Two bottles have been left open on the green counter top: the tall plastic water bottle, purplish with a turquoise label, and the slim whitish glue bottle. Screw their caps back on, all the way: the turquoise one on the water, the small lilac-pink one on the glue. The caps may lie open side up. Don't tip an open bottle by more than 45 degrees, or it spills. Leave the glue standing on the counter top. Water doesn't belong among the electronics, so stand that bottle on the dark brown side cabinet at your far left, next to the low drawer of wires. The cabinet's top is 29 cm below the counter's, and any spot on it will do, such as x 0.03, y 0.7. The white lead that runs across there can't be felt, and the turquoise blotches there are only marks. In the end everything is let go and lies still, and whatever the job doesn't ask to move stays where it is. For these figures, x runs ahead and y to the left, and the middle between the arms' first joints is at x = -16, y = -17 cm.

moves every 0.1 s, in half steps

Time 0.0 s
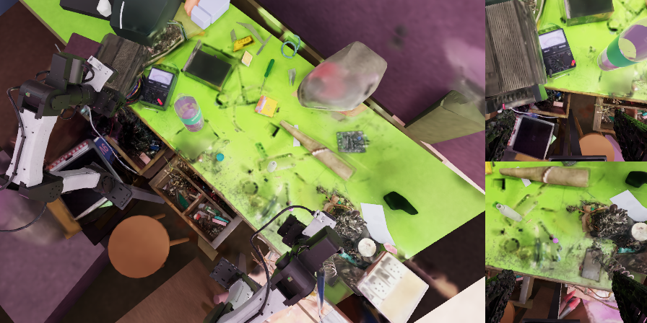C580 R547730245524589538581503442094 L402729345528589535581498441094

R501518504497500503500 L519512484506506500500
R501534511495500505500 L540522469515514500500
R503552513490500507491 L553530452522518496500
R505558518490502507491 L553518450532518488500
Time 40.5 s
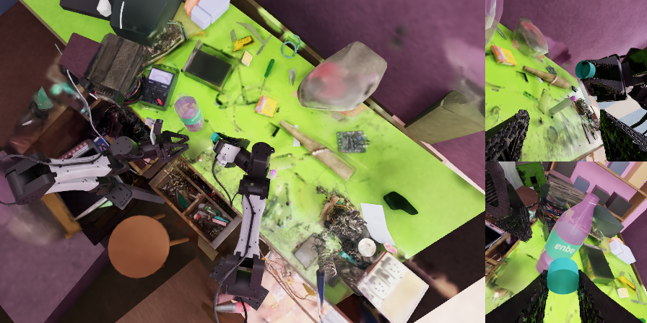C580 R480748316429532563549459577029 L458757314598503518514423438069

R483476419483484450490 L454552537538480535507
R482474402481480449490 L452552537538478535500
R484472408481480449490 L454550537538478535506
R486470423483484448490 L454544539540478534500
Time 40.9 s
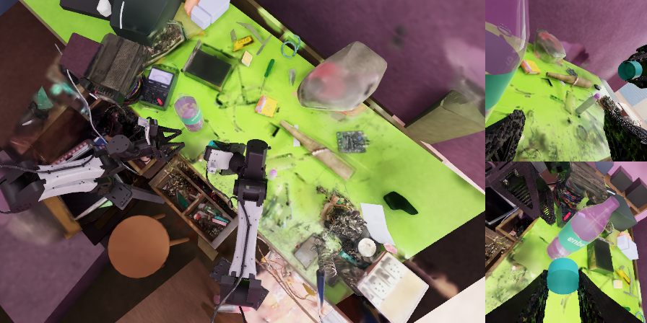C580 R479742308437553556532453582029 L452760319596511528528440425077

R488472447483488448490 L455542543541476532518
R490474462484494446490 L455542543541476532516
R495478472482496445490 L455538543541476530509
R502494478480498445490 L455532543542476528500
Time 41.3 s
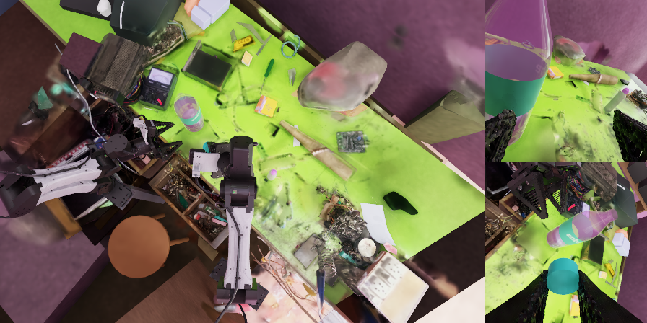C580 R478731304452569554516446583029 L447763325591516539542461418093

R507510483475500449490 L458528540539478525500
R509514484475502456490 L461524535533480522500
R508510486477502463490 L467518530528482518500
R508514486481502472490 L472512525523486513500
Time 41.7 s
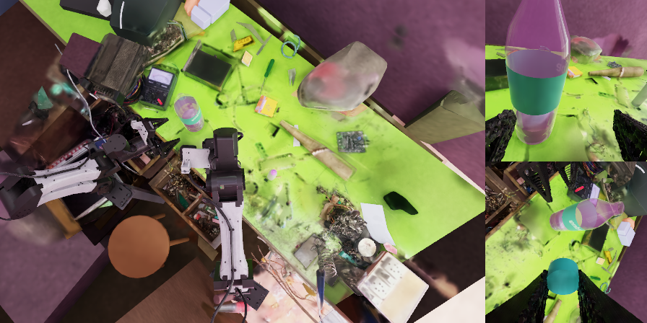C580 R479728305469580551505448585029 L443766329586518547551479416093

R507516483484502477490 L475508524520486510500
R505516483484500477490 L473506522521486508500
R500510485487500478490 L475504522521486506500
R497506487488498476490 L473502524521486506500
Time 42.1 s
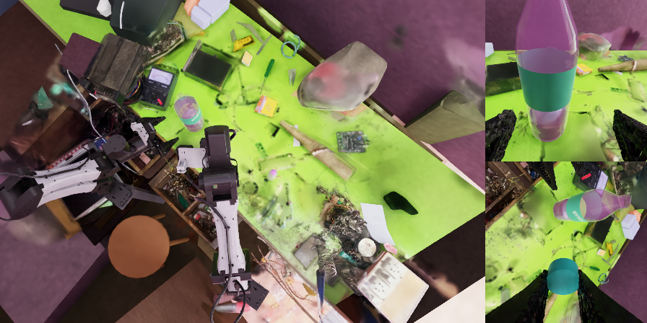C580 R480726304479585548499450587029 L440767331583519552554490417093

R498510485487498478490 L475498524520486503500
R501514488488498484490 L480498519514488502500
R501522488488500490490 L486498515508492500500
R501524488488500497490 L487498511505494497500
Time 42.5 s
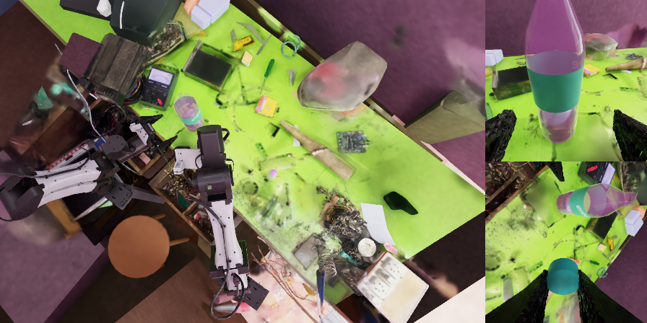C580 R480725303486587547496452588029 L439767333581518555557497418093

R498520493492500500490 L489500509503494497500
R495518495492498500490 L490500507503494497500
R495514495494498500490 L490500507503494497500
R494508498 L492500506
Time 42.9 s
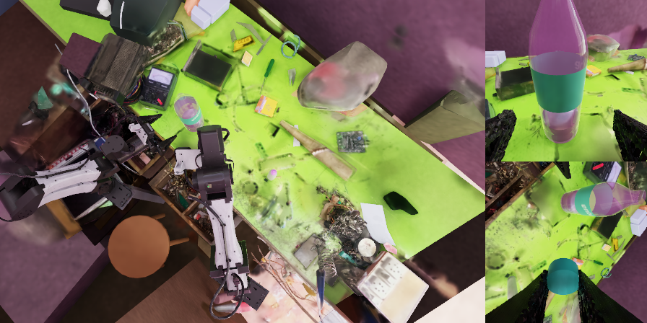C580 R481727302486589544495455589029 L438767333581517557558497419093

R496506501 L495500505
R496506501 L497500503
R498506501
R498504501
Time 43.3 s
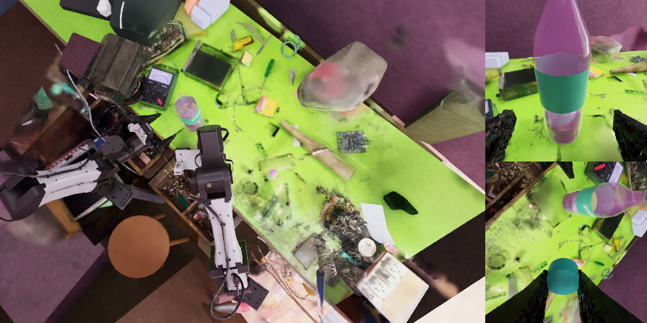C580 R480728301486589544495455589029 L437767334580516558559498419093

hold
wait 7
L513504512
L527508524
L548502543
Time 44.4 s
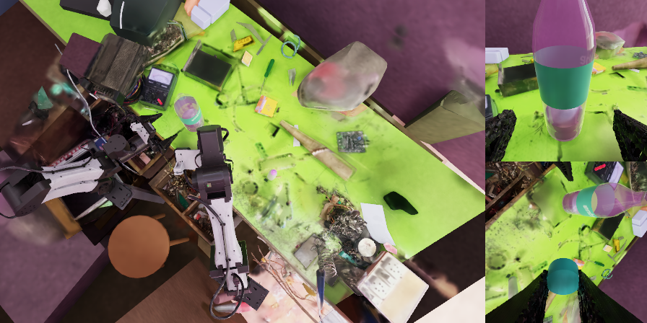C580 R480728301486589543495456589029 L438772336579522558560497420093

L564484553504502493500
L558452545511504484500
L557436541516504480500
L555446532513504483500
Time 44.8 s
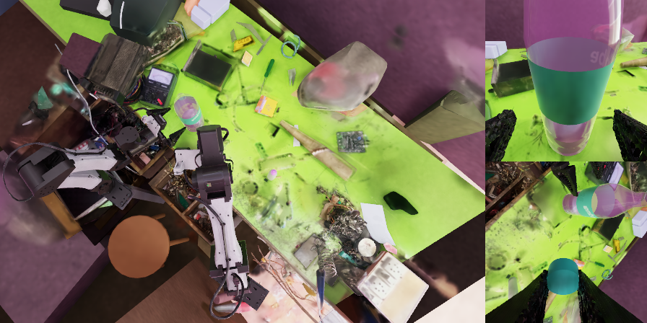C580 R480728301486589543495456589029 L445774343577523559561497421093

L558464531510506488500
L544466521509506490500
L539468517509506490500
L536468514507506491500
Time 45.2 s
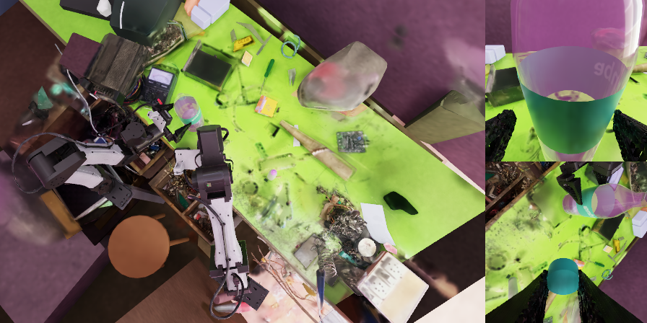C580 R480728301486589543495456589029 L449774346578521559561497421093

L539472515507506491500
L536474514506506493500
L534476512506506493500
L534476512506504493500
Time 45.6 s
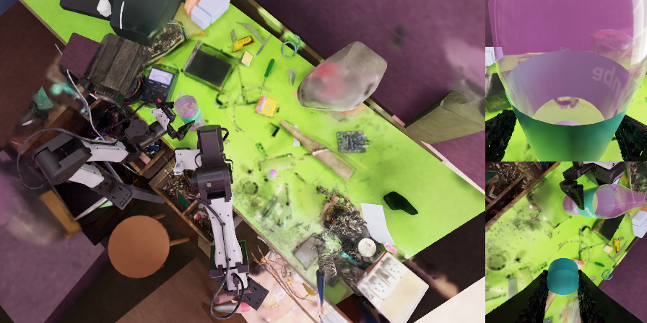C580 R480728301486589543495456589029 L452773348578520559561497421093

L534476513506504493500
L532476511506504493500
L527476507506504493500
L522476502506504493500
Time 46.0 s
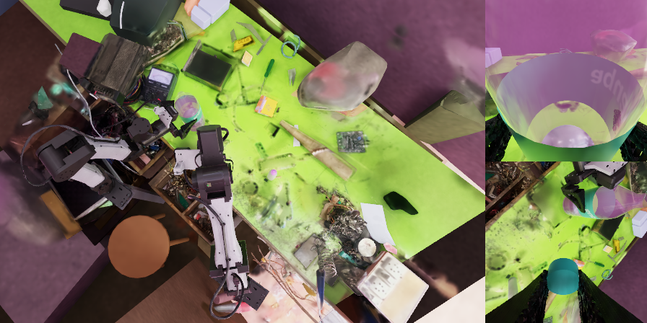C580 R480728302486589543495456589029 L454774350578520559561497421093

L520476501506504493500
L520476501505504495500
L520476501505504495500
L516478502504504495500
